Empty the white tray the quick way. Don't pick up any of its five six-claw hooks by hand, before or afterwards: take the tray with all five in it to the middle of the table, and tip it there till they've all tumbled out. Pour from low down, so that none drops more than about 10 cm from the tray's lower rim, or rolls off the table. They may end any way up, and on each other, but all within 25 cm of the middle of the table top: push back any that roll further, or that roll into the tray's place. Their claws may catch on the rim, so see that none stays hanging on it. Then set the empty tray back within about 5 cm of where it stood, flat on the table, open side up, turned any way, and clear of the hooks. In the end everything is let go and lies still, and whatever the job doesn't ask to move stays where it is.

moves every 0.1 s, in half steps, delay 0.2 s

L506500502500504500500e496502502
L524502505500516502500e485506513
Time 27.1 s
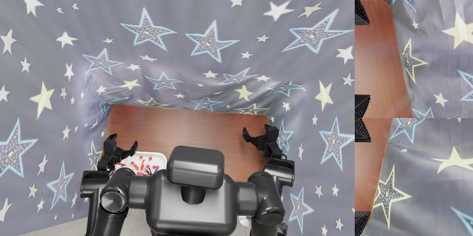C572 R607802339485558580598500518106e591754208 L441803322529557577594497466105e435734195

L549502510498534504500e467512526
L567504509498548508500e454518540
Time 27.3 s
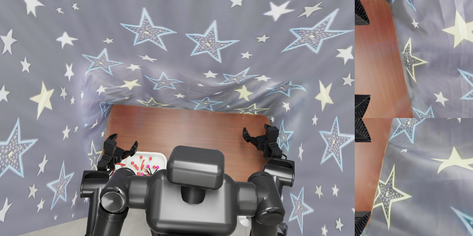C572 R607802339485558580598500518106e591754208 L442803322531557576593498463105e434734196

L570510503497558512500e444520551
L566516491493566516500e439518561
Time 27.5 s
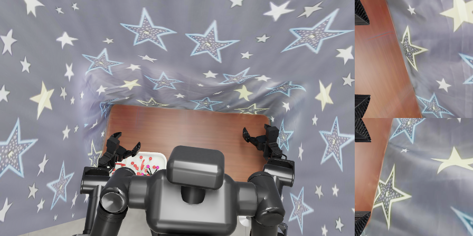C572 R607802339485558580598500518106e591754208 L448803322541559570587499450105e430735198

L549520482489568521500e433514571
L527524471485568525500e434508575
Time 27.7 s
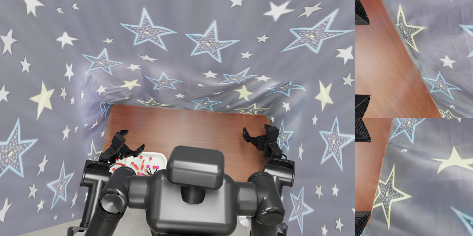C572 R607802339485558580598500518106e591754208 L457806321555564553568502427105e423737206

L500526466482566531500e436500579
L474524465482560535500e440494577
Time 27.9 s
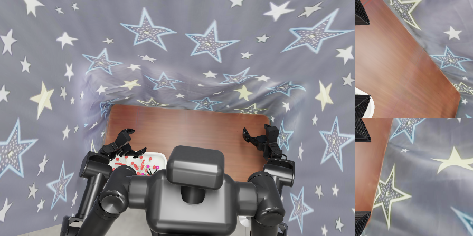C572 R607802339485558580598500518106e591754208 L460807318560570539552503415105e418738211

L452518470482552535500e448488573
L441512475480544535500e455486566
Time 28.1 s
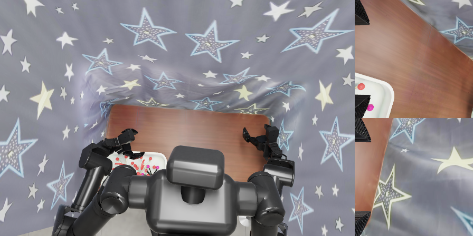C572 R607802339485558580598500518106e591754208 L459810314557580519530501405105e411738219

L437504485484534531500e463484556
L447498491489524525500e474486539
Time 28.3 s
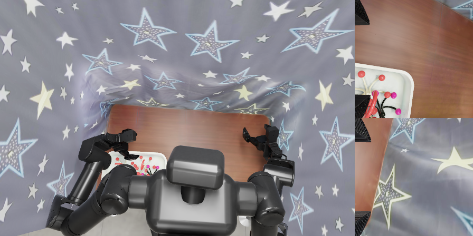C572 R607802339485558580598500518106e591754208 L451813309546589499508495400105e405736227

L468498496493514514500e485490523
L490498500496504504500e495496510
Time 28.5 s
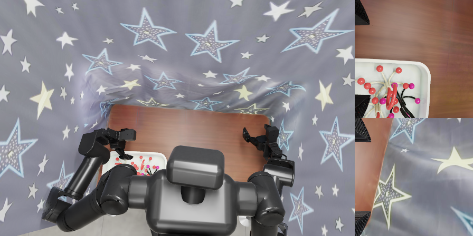C572 R607802339485558580598500518106e591754208 L446812308539592493502492400105e402735231

hold
hold
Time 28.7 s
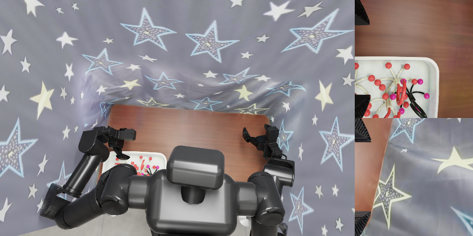C572 R607802339485558580598500518106e591754208 L444812308535593490498490401105e401734233

hold
hold
